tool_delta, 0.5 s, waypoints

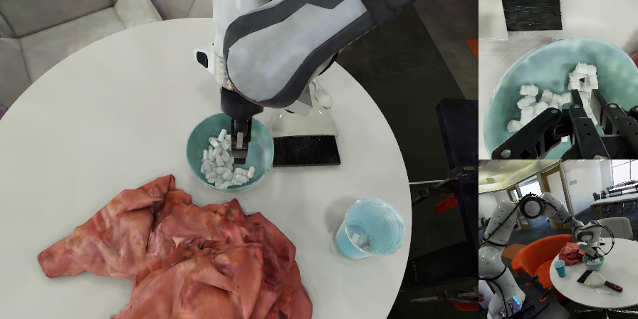R 3 540 280, -2 96 -28, -6 -28 -96, 17. Camera 606, 0 89 45, 100 0 0

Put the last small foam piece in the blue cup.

R496495540504501495501
